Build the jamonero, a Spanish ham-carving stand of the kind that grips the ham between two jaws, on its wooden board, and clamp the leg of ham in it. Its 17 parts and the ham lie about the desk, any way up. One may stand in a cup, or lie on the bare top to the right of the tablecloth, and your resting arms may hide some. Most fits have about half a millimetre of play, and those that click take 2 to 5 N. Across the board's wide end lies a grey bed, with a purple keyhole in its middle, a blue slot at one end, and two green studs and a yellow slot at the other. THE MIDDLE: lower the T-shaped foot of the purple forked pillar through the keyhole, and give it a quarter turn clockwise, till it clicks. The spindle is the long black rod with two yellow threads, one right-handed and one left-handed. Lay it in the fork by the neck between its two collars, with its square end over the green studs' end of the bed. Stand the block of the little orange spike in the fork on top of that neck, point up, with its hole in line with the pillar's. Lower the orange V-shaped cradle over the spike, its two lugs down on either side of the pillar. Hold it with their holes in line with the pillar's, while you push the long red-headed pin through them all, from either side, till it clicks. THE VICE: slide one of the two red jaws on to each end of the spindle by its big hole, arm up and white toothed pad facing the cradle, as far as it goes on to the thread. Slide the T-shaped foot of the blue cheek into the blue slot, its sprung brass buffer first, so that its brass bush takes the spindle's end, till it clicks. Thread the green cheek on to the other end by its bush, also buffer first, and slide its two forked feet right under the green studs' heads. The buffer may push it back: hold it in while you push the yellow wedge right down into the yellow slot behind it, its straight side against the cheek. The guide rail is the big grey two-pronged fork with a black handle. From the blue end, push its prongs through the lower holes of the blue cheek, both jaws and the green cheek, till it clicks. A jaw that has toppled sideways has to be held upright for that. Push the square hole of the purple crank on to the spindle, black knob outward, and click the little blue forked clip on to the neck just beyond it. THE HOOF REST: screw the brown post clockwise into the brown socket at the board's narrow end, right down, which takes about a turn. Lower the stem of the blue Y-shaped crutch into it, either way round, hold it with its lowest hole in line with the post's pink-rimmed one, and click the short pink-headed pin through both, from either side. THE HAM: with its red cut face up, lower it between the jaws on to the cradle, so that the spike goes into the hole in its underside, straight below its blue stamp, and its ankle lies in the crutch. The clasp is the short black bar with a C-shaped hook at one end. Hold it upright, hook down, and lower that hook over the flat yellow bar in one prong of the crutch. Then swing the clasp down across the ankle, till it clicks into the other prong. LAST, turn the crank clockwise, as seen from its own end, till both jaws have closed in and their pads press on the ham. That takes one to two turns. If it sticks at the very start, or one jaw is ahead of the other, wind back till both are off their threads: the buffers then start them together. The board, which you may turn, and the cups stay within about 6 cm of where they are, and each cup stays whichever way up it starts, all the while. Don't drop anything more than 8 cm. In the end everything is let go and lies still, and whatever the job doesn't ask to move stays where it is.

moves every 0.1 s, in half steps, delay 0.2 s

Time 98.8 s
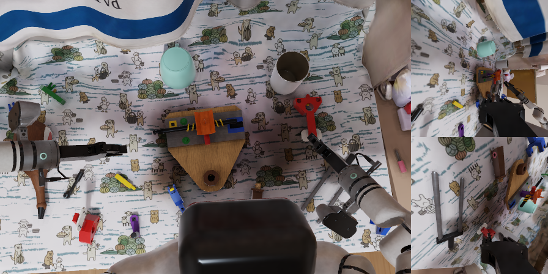C578 R567722295476571567423445532030e614647198 L455706285578561515560420508020e399650220

R503516520521478454500
R504514525521478452500
R503514529519480454500
R504516531517482453500
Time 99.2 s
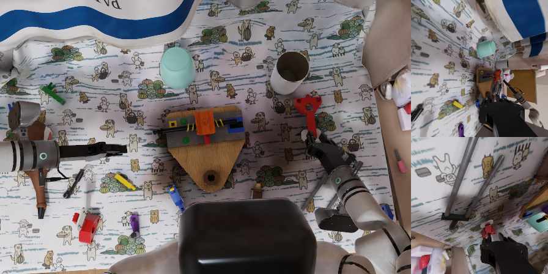C578 R568725299487565574403475505030e596658189 L455706285578561515560420508020e399650220

R501508522509490474500
R499502508
hold
Re486502497
